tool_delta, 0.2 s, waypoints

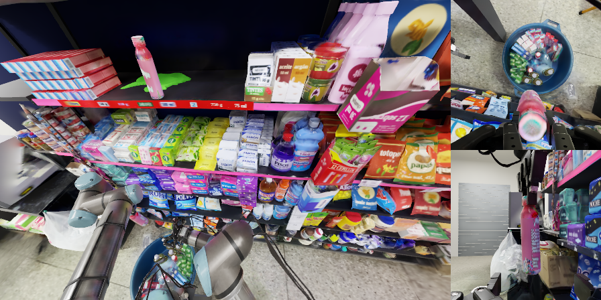R -419 875 282, -96 0 30, 30 0 96, 87. L -569 750 320, 0 100 0, -100 0 -4, 33. Camera 1773, -6 70 71, 100 8 0

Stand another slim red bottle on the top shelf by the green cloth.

R490503576501500500501 L500500500500500500467
